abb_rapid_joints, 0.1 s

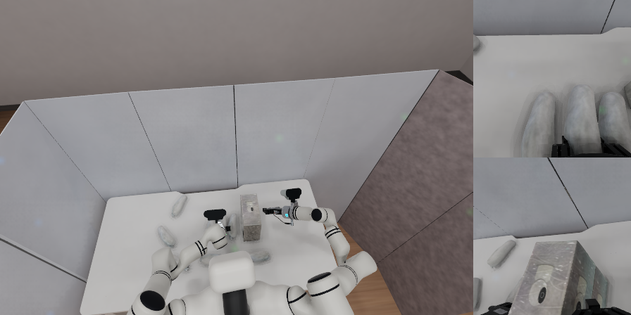R joints 22 89 -99 -77 83 53 -9, 450 -169 165, 47 56 -68, 31 -83 -47, 0. L joints -52 -121 129 65 -12 -67 -68, 432 48 49, 50 -1 -87, -2 -100 0, 39. Camera -115 -5 1291, 63 -4 -78, -9 -100 -2
T_ROB_R: MoveAbsJ [22.1,89.4,-99.5,-76.7,82.7,52.7,-8.9], vmax, fine, tool0;
T_ROB_R: g_MoveTo 0.0;
T_ROB_L: MoveAbsJ [-52.2,-120.8,129.1,64.9,-11.7,-67.0,-67.6], vmax, fine, tool0;
T_ROB_L: g_MoveTo 39.2;

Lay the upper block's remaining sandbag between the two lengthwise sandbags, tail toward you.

T_ROB_L: MoveAbsJ [-53.7,-120.1,134.0,61.2,-14.0,-63.0,-71.8], vmax, fine, tool0;
T_ROB_L: g_MoveTo 0.0;
